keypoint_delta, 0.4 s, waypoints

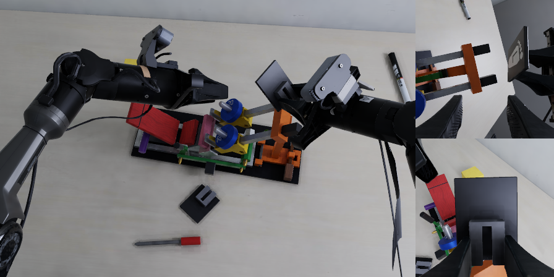R 140 665 369, -64 56 52, 63 -2 78, 27. L 8 659 375, 89 44 12, 45 -84 -31, 41. Camera 951, 0 91 41, 100 0 0

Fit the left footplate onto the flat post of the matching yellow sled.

R494499493509494516474495474 L502501502499499499505493496
